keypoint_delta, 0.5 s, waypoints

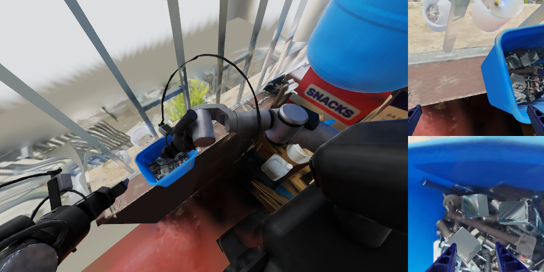R -165 601 247, -60 80 0, 57 42 70, 38. L -299 489 95, -6 76 65, 86 -29 43, 103. Camera 733, -1 86 51, 100 1 0

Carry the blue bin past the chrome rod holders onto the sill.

R554436508510516551529494560 L500500500500500500500500500
